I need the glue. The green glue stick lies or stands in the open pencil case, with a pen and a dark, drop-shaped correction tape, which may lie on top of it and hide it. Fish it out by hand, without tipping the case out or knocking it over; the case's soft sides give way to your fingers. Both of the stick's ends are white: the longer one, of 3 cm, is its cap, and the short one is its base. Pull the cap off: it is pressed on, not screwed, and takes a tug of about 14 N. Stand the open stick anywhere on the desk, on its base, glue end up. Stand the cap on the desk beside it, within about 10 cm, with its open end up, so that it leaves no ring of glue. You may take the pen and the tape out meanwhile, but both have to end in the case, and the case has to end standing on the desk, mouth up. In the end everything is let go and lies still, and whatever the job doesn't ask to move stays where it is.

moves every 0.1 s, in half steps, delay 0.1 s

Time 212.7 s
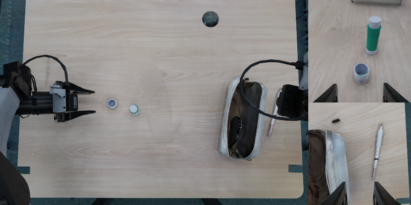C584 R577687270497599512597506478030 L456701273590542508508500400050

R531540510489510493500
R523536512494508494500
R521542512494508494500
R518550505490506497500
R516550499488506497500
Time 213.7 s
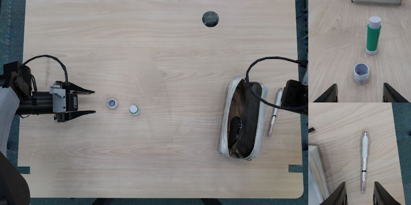C584 R582695272500599510597503474030 L456701273590542508508500400050

R507540491488504499500
R505534492488504499500
R505530492488504499500
R505528492490504499500
R506528494490504499500
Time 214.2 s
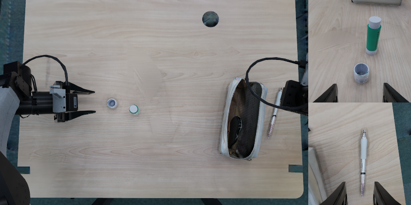C584 R582697272500600509596502474030 L456701273590542508508500400050

R505528492490504499500
R504524494492504499500
R502514494494502498500
R502504498
hold
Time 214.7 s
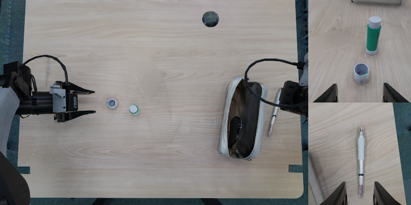C584 R583700271501600505596501472030 L456701273590542508508500400050

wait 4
R498498502
R498498502
hold
hold
hold
R500520504
R500544504
R500562500
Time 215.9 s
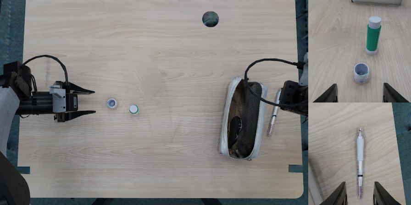C584 R584702273502600507596500472030 L456701273590542508508500400050

R497568490494500502500
R497558490
R499546492
R499536492
R497532490496500502494
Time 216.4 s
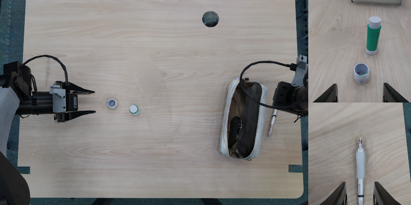C584 R584712273502600506596500472030 L456701273590542508508500400050

R497530490496500502494
R499530492
R499530492
R497530490
R497526490
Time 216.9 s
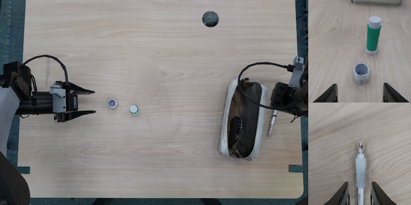C584 R584716273501600506596500472025 L456701273590542508508500400050

R497520490
R497514490
R499512492
R499512492
R500510494
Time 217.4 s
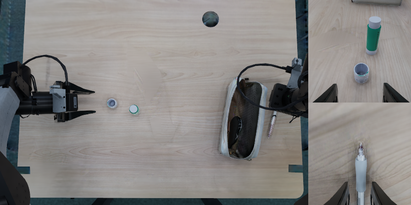C584 R584717272501600505596500472025 L456701273590542508508500400050

R500506496
hold
hold
hold
R500500500500500500495
R500500498500500500495
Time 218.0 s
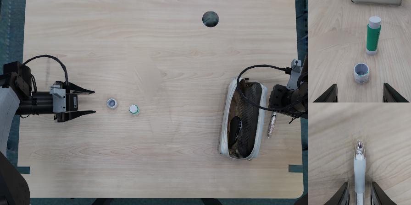C584 R584718272501600504596500472024 L456701273590542508508500400050

R500500500500500500490
R500500500500500500490
R500498500500500500492
R500498500500500500494
R500498500500500500495
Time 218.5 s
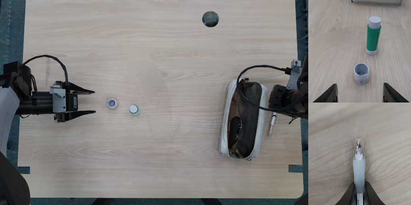C584 R584718271501600504596500472010 L456701273590542508508500400050

R500498500500500500495
R500498500502500500495
R500500502502500500505
hold
hold
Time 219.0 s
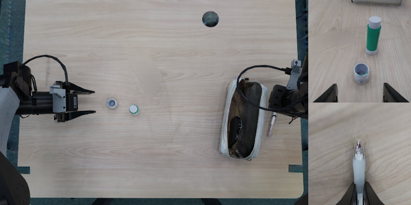C584 R584718271501600504596500472010 L456701273590542508508500400050

hold
R503470508
R505440518
R503398520502498498500
R504366526510496497500
R497352518512494495500
R493340513516494495500
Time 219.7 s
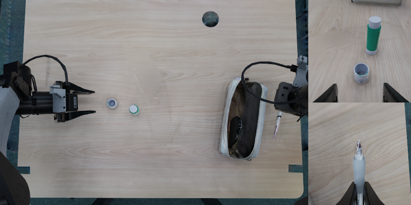C584 R583706269499600497596500472010 L456701273590542508508500400050

R461348513520490495500
R431366511520488495500
R408410505516488495500
R402442505514490497500
R414462498512496497500
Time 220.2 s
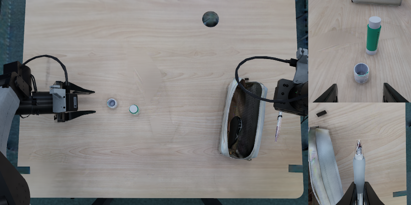C584 R572688270500600501598500480010 L456701273590542508508500400050

R439472490508500499500
R449474492508502499500
R453474493508500499500
R451472494508500499500
R456472495508498499500
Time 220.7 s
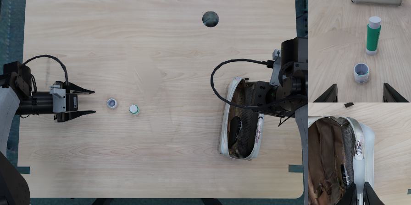C584 R561689269500600500598500482010 L456701273590542508508500400050

R464472497508500499500
R470472496510500499500
R472470496510500499500
R472470496508500499500
R472470496508500499500
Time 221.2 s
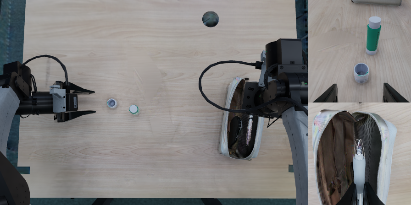C584 R557689268500600501598500482010 L456701273590542508508500400050

R474472496508500499500
R480472495508500499500
R486472497508500499500
R488470497508500499500
R490470499508500499500
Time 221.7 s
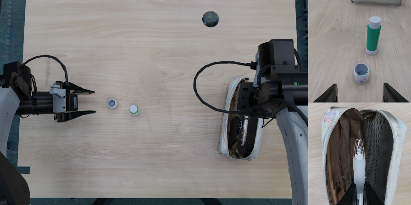C584 R554689268500600500598500482010 L456701273590542508508500400050

R490470499510498499500
R490470499510498499500
R492474499508498499500
R496484498
R498496500
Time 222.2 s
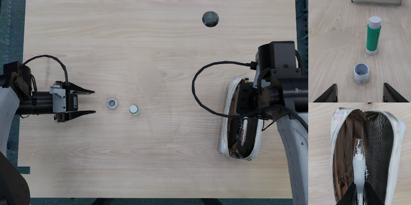C584 R553686268500600505599501483010 L456701273590542508508500400050

hold
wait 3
R500522502
R500546502
R500574498
R499580492
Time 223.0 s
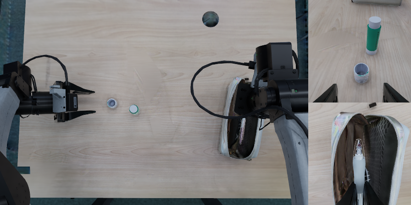C584 R553690269500600506599501483010 L456701273590542508508500400050

R499564492
R497558492
R498556494
R499556492494500498500
R499552490492502499500
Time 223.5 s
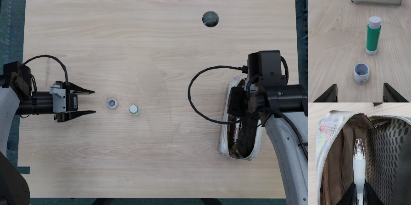C584 R552701269500600508599501483010 L456701273590542508508500400050

R499544492492502499500
R499544492492500501500
R499546492492500501500
R499550490490500501500
R499550490490500501500
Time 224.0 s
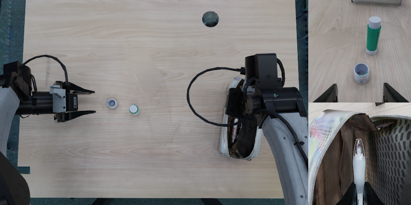C584 R552704269500600509598501483010 L456701273590542508508500400050

R499550490490500501500
R499548488488500499500
R499542488488500499500
R499538490490500501500
R499534490492500501500
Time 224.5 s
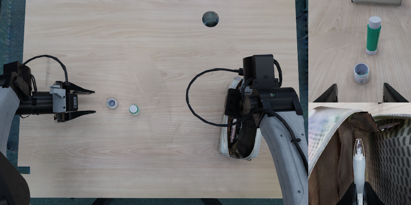C584 R552706269501600508599501483010 L456701273590542508508500400050

R499532490492500501500
R499532490490500501500
R499530490490500501500
R499526492492500501500
R500516494
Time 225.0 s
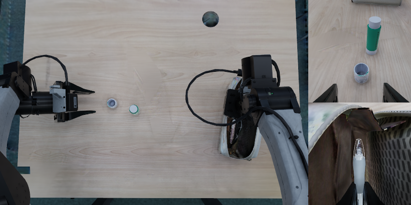C584 R552709268501600505599500483010 L456701273590542508508500400050

R500506498
hold
hold
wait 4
R500500500500500500490
R498498502
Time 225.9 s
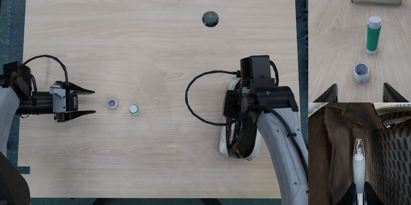C584 R552710268501600505598500483010 L456700273590542508508500400050

R500498502500500500514
R500498502500500500512
R498496502500500500509
R498496502
R500496502
